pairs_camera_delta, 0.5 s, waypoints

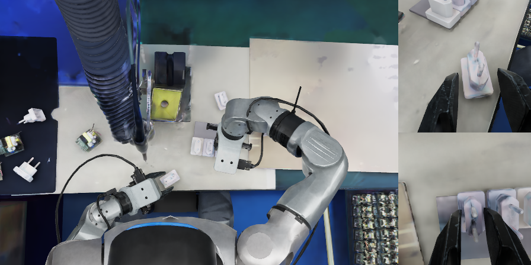R 57 40 837, -13 43 89, -98 -21 -4, 19. L -80 116 825, 73 -31 61, 43 90 -6, 33. Camera 857, 8 -10 -99

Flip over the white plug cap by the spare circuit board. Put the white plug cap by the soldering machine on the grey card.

R: position x=+0 y=-2 z=-23 rotation rx=+0.1 ry=-0.1 rz=+0.0 | L: position x=-57 y=+1 z=-37 rotation rx=-3.6 ry=-8.0 rz=-3.3 grip=+1
